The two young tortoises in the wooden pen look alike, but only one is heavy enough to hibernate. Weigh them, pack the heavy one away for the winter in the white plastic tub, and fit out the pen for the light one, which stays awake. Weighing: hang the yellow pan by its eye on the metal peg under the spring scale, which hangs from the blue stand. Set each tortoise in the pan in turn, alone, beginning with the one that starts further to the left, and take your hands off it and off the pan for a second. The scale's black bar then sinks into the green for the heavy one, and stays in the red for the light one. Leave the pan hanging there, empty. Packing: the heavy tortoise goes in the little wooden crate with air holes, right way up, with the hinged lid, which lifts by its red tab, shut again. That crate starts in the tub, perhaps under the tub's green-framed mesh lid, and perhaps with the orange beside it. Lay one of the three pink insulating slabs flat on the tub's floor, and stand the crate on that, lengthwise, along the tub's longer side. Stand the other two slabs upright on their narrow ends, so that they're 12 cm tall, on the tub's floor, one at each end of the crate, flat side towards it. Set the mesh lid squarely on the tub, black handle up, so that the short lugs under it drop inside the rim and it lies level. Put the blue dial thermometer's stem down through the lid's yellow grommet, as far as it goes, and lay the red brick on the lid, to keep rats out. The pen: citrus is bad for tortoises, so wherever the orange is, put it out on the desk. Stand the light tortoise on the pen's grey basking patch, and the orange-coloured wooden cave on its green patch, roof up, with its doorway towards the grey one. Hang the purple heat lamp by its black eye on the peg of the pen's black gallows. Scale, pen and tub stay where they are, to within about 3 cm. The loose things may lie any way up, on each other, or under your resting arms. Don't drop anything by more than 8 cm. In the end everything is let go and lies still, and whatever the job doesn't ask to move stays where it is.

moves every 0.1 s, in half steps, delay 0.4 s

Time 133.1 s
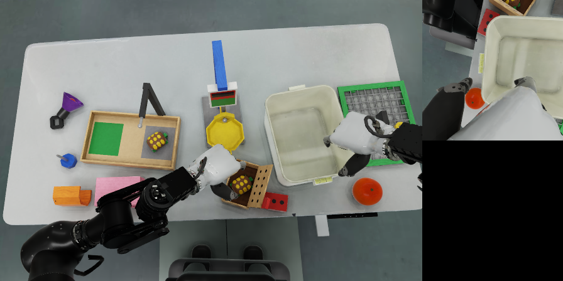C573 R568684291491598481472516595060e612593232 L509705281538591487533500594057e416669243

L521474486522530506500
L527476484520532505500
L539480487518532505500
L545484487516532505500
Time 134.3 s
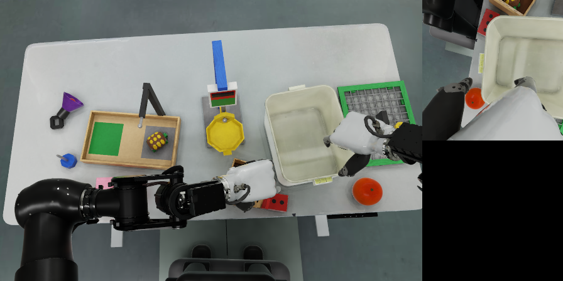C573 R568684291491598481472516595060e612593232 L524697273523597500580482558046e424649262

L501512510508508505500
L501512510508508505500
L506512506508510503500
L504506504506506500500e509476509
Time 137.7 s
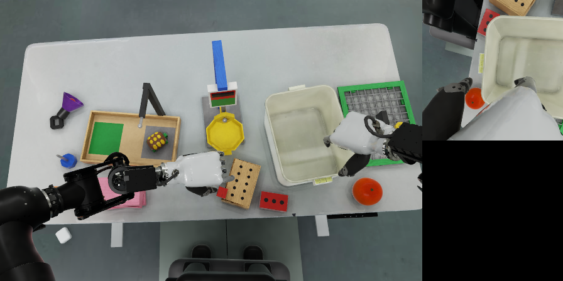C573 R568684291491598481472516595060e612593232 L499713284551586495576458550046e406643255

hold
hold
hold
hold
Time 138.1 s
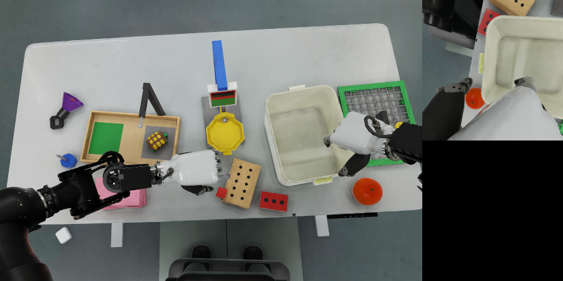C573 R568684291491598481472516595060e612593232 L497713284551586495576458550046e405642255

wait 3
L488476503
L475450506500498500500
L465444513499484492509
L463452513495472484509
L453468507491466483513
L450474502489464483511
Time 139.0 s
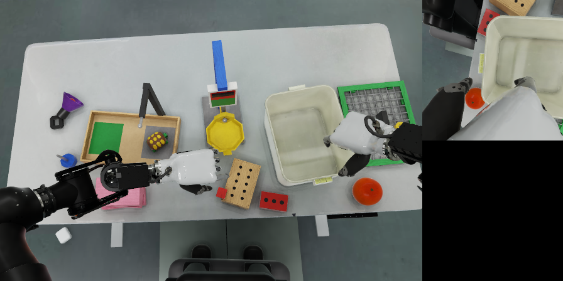C573 R568684291491598481472516595060e612593232 L495708285551586495576458550046e402640253

L444480498491464483515e451504434
L440488496491464485511e455508428
L435498489491464485515
L433502487491464485511
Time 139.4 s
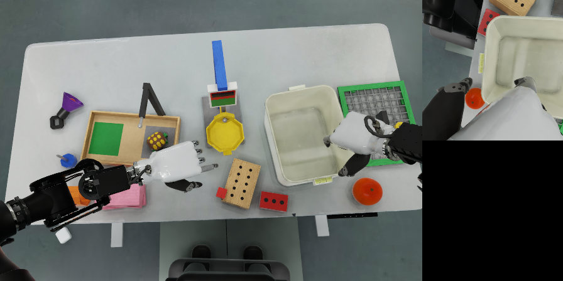C573 R568684291491598481472516595060e612593232 L488700287561579504557453567058e394637245

L429506485491464485515
L429508483493464485511
L429512481493464487506e478514422
L429514479491464485500e482532394
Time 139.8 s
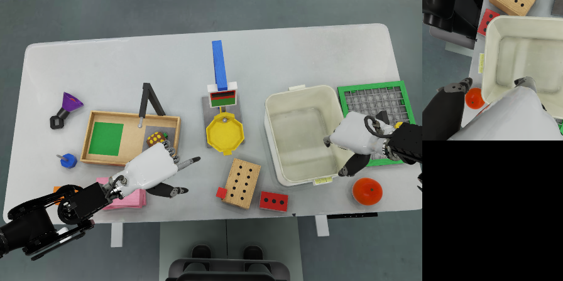C573 R568684291491598481472516595060e612593232 L476697286568572516532451581076e386637233

L424518476491462485500
L424522470491462485500
L430518471491464483500
L430518473491464483500
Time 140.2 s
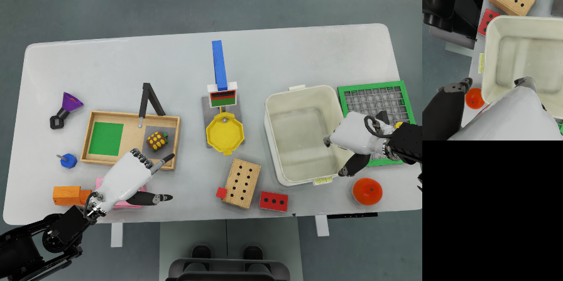C573 R568684291491598481472516595060e612593232 L462697285569565532505451587085e383639218

L428518475491462483500
L428516475493462483500e548528395
L430514477495462484500e553526404
L428514477495460484500
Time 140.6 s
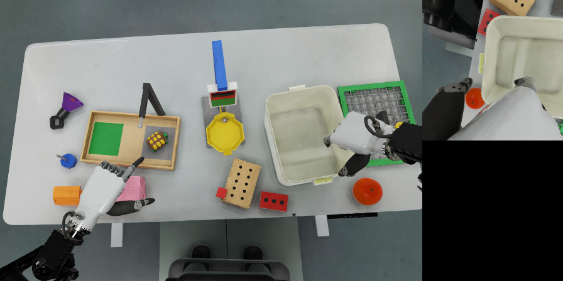C573 R568684291491598481472516595060e612593232 L448699281566558547478455587085e385646196

L430512477493462485500
L432508477493462485500
L432506477495462486500e552508442
L432506477495462486500e554508446
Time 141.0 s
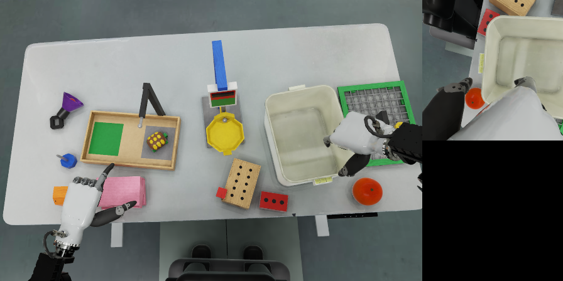C573 R568684291491598481472516595060e612593232 L433701277558553562451461578085e393651178

L434506475495462488500
L438504477495462488500
L441504480495462488500
L445506480495462488500e567518465
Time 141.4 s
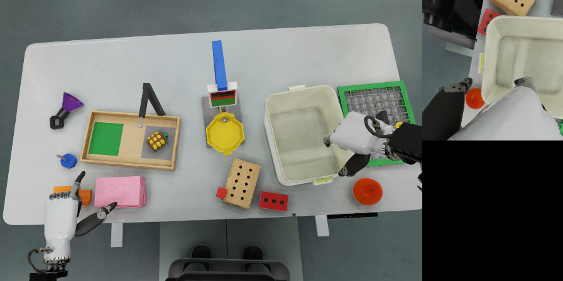C573 R568684291491598481472516595060e612593232 L419702273545550574429470564085e401652167

L469504488496478494500e564524471
L473506490499476492500
L468508494499470490500
L478506494499478492500e555526492
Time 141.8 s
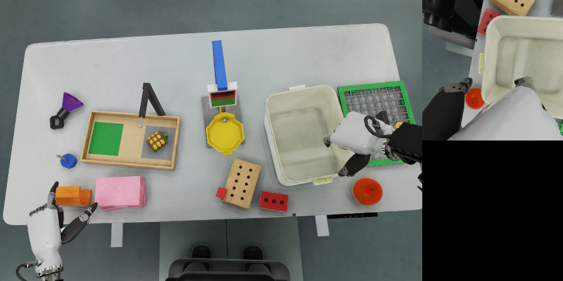C573 R568684291491598481472516595060e612593232 L407703269529550582412479544085e410653161

L486506501499480492500e558530496
L482510501499474492500
L486510503501476492500
L494510506501482492500
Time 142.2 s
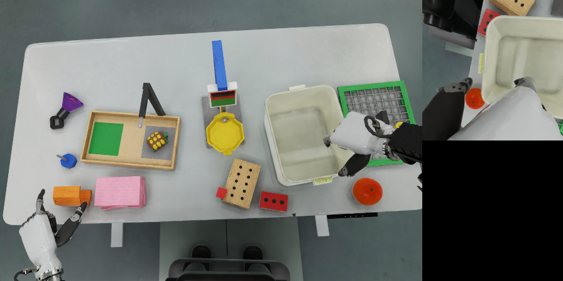C573 R568684291491598481472516595060e612593232 L403705268518550585406485529085e420658158

L497512508501486492500
L499512508500486494500
L498514506498484494500
L500512506498486494500e503514512
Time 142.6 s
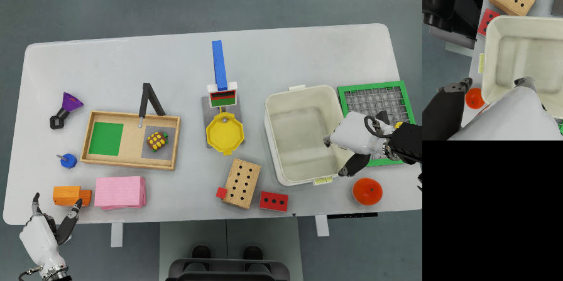C573 R568684291491598481472516595060e612593232 L399707268507550586401490513086e429663159

L502506504500494496500e491506507
L502500504
hold
hold
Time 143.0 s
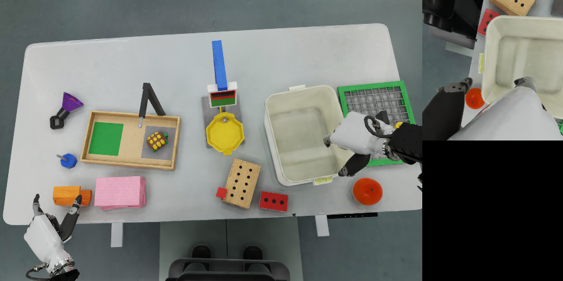C573 R568684291491598481472516595060e612593232 L398710269500550586400495502086e432666161

hold
L499510508
L501520514
L503520516
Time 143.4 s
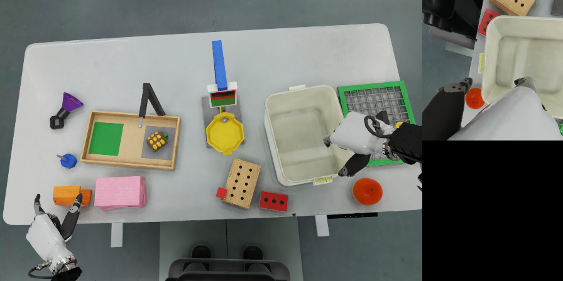C573 R568684291491598481472516595060e612593232 L399710269500550587400496503086e431667162

L503516514
L503512512
L501512510
L501512508
L501512508
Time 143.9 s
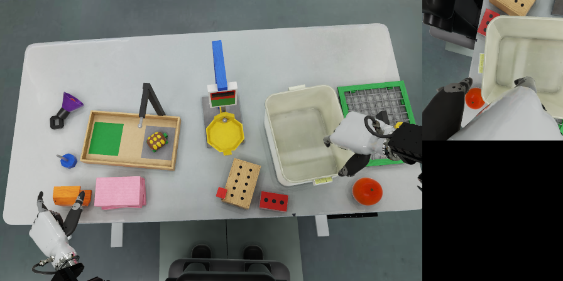C573 R568684291491598481472516595060e612593232 L399714272500550587400496502086e431670164

L503512508
L502508504500500500464
L502504502500500500464e492500503
L502500500500500500484e490498501
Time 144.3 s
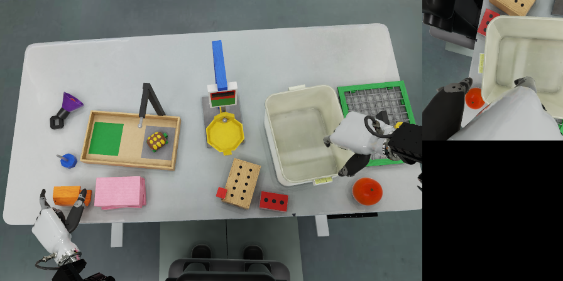C573 R568684291491598481472516595060e612593232 L399716273500550587400495503086e431671166

L502502500500500500487
L500502498500500500487
L500502500500500500487
hold
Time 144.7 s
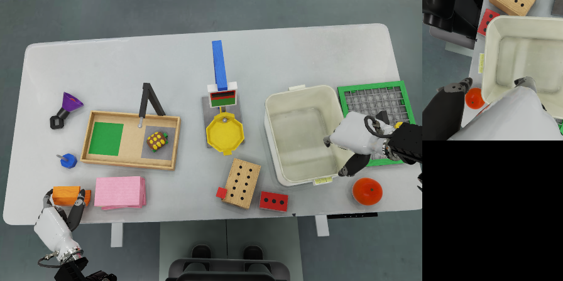C573 R568684291491598481472516595060e612593232 L399717274500550587400495502067e430672167

hold
hold
hold
L498482498494502500490
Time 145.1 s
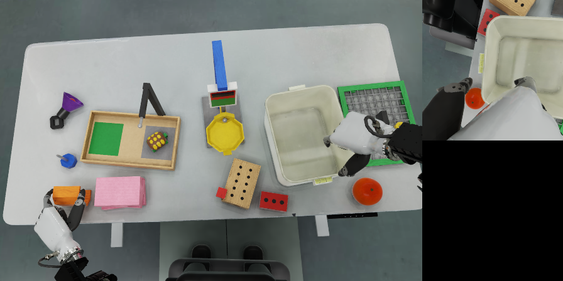C573 R568684291491598481472516595060e612593232 L399717274500549587400495503067e429671167

L496462500490506501490
L485450507485514507490
L477454512479520508490
L466462522475526508490
L460468527475528508490
L455472537475528508490e425478533
L455476541475528508490e430482545
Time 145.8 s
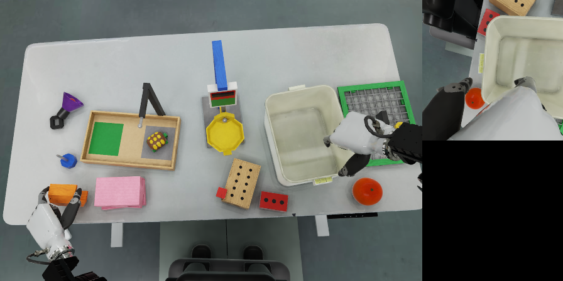C573 R568684291491598481472516595060e612593232 L397711275506560580401495511067e422668166

L451482544475526506490
L450488546475526506490
L452488551475526508490
L454488551473524506490
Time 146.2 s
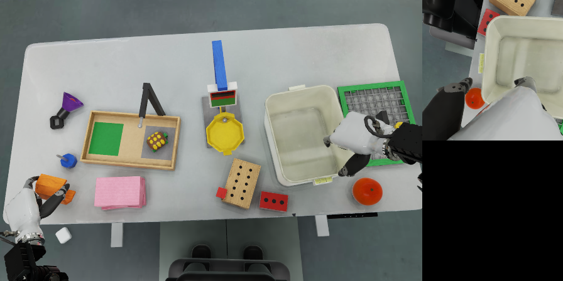C573 R568684291491598481472516595060e612593232 L389708280518575563405497531067e406662172

L462486549471520506490
L470486546469518508490
L483486541467516508490
L489484535467512508490
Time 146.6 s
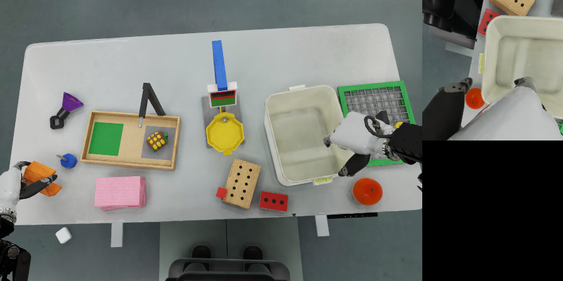C573 R568684291491598481472516595060e612593232 L380708288526587542412503547067e393656185

L500482522469508510490
L509482513469506512490
L519488493471506516490
L526490480473508518490e491468539
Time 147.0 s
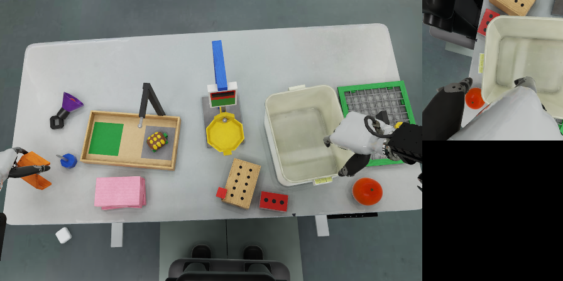C573 R568684291491598481472516595060e612593232 L376708294525595515417513554067e385650202

L529502464473512516490e469362540
L508494479485506517490
L493492465482504521490e494328558
L490490471487498519490e511348565
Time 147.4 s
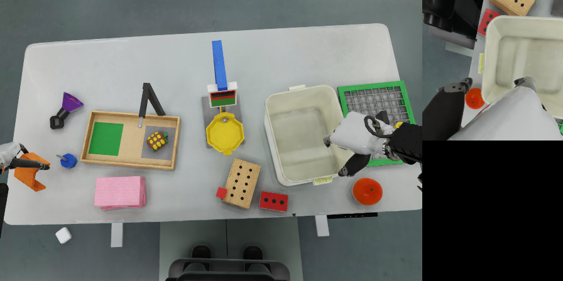C573 R568684291491598481472516595060e612593232 L379708291517598492418518553067e383645214

L499498464482498527490e550328610
L497506454477496534490e590326643
L483498455479494535490e590344631
L463492455478494547490e623352650
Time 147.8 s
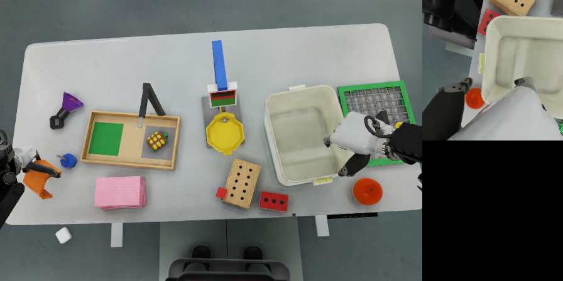C573 R568684291491598481472516595060e612593232 L384710288509598481420519557067e382628223

L441484459480492555490e641368649
L428476471484492559490e650390640
L423464488490494555490e636414610
L437464505497500546490e614448581
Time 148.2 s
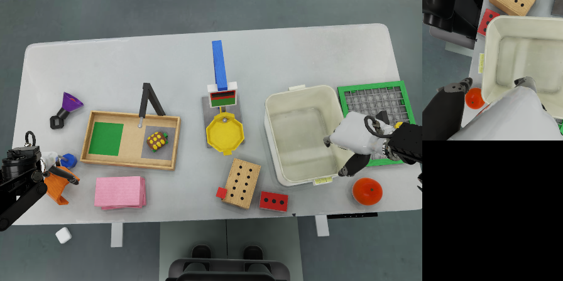C573 R568684291491598481472516595060e612593232 L395717284508595470423525558067e389616237

L479482518498506526490
L508508505493504510490
L508514497491502507490
L508516495493502510490e552514532
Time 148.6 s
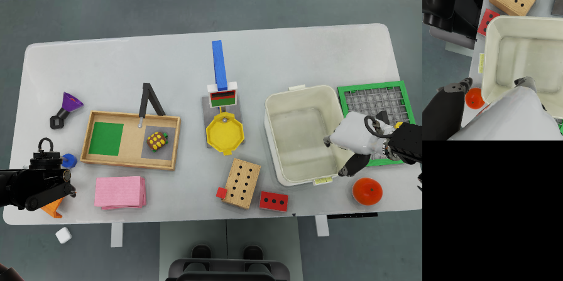C573 R568684291491598481472516595060e612593232 L386716279484591462416508554067e405606254

L506514496493502510490e554514530
L504508498496504506490
L502504500
L502502498
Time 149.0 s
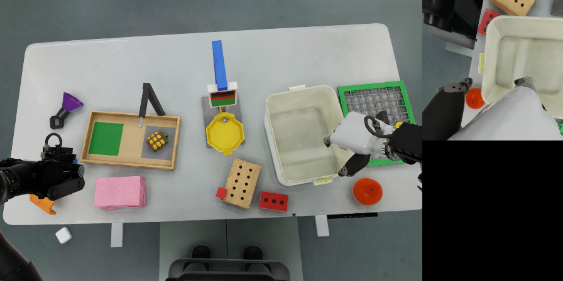C573 R568684291491598481472516595060e612593232 L388717279478588458416504554067e415606261

L502502496
L502502496
hold
hold
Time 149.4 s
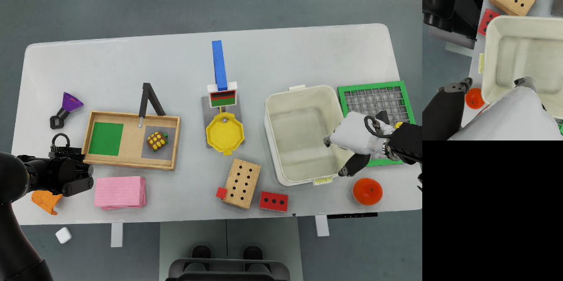C573 R568684291491598481472516595060e612593232 L388718279475587457417503555067e420607264

hold
L500512500
L500522500
L500524500
L502520500e533514514
L502516500e543510517
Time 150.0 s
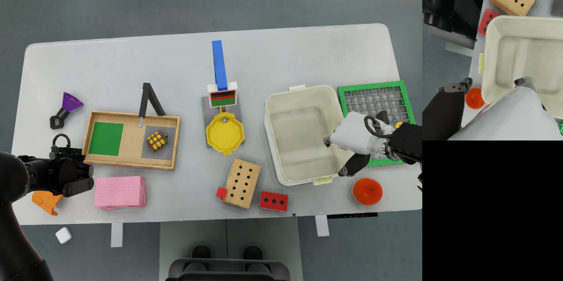C573 R568684291491598481472516595060e612593232 L388719279475587457417503555067e420608264

L500512504
L502512504
L500514500
L502510502500500498526e525510508
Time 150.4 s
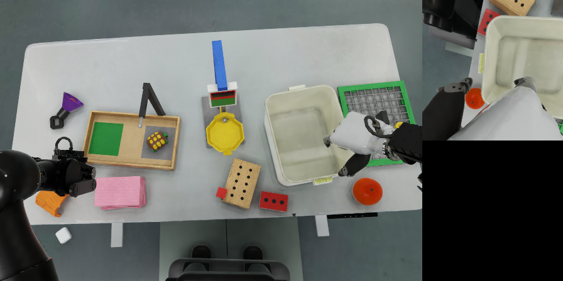C573 R568684291491598481472516595060e612593232 L388723278475587456416504555067e423612266

L504506502500500498526e525504508
L502500502500502500517
L500498504
hold
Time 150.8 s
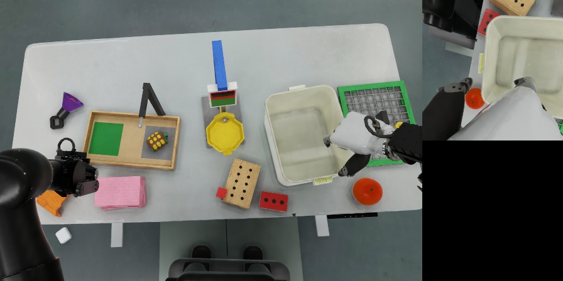C573 R568684291491598481472516595060e612593232 L388726279476587457416504555071e426614267

hold
hold
hold
hold
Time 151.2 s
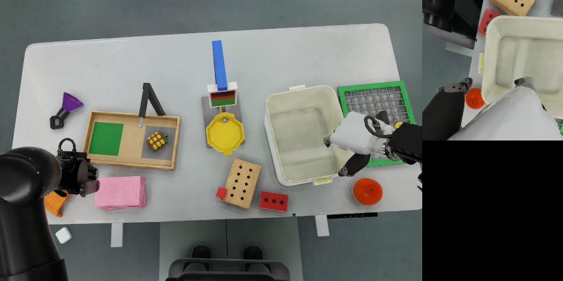C573 R568684291491598481472516595060e612593232 L388726279475587457417504555087e428612267

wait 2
L504474504
L505446508500502498500
L500438504501514488500
L493442491501524480500e492426473
L487452483501528480500e486434469
L485458487501532482500
L485474489501532482500
L482484493503532484500
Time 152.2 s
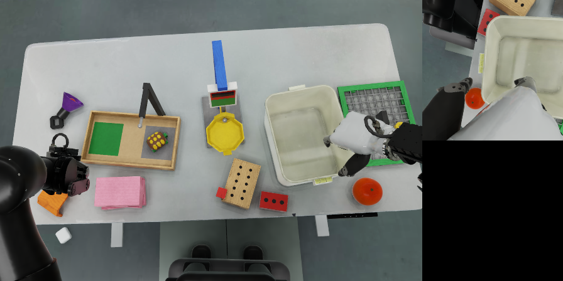C573 R568684291491598481472516595060e612593232 L388715279478588459423511563087e427603264

L486494495505534488500
L488500495507534490500
L492504495507534490505
L492506493507534492505
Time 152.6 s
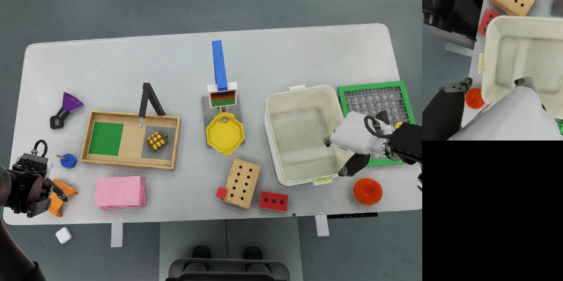C573 R568684291491598481472516595060e612593232 L385709277479591465444518581087e422594259

L494508494507534492500
L494510494507534492500e452508476
L492508495509536493500e442508468
L496508500511534491500
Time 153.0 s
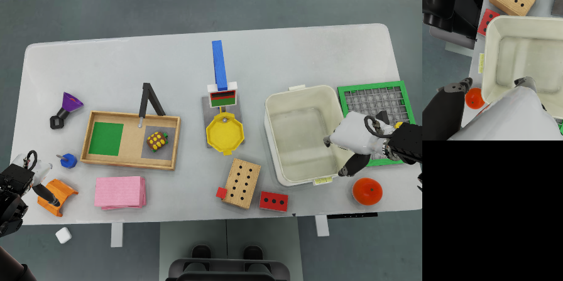C573 R568684291491598481472516595060e612593232 L383709278477594476468516593091e416594256

L492510497507532490500
L490512495505534490500e448518468
L488516495507534490500e430520445
L488516499509530491500
